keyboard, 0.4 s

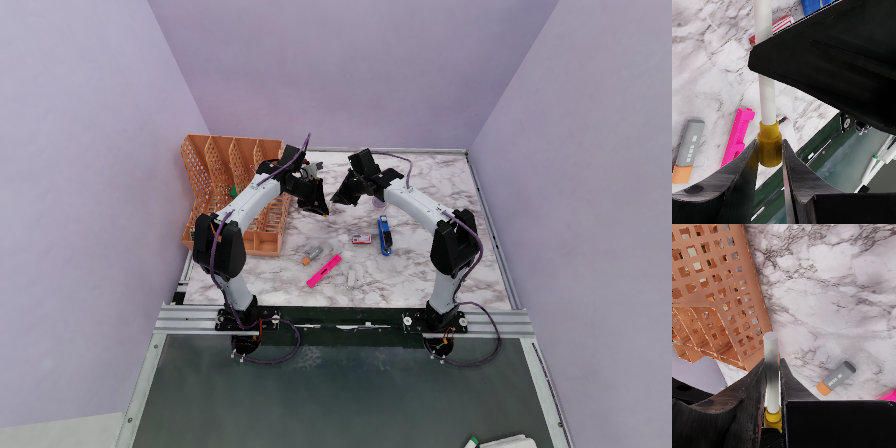R 10 771 551, -49 75 44, 72 64 -27, 9. L -23 767 495, 68 72 13, 72 -64 -26, 15. Camera 939, 2 86 50, 100 -2 0

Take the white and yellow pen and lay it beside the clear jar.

R> r1 x9 L> j1 z20
